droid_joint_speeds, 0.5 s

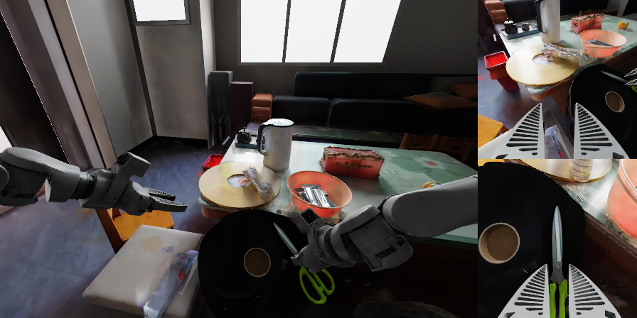R joints 69 -64 -150 -145 111 -17 -54, 429 -167 -10, 51 8 -86, 45 -87 19, 36. L joints 65 71 -30 -130 -69 61 -23, 495 215 143, 56 -52 -64, -69 -73 0, 56. Base. Camera 30 23 531, 89 0 -45, 0 -100 0

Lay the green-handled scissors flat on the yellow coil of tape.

[0.00, 0.01, 0.00, 0.00, 0.00, 0.01, 0.00, 1.00, 0.00, 0.00, 0.00, 0.00, 0.00, 0.00, 0.00, 0.52, 0.000, 0.000, 0.000]
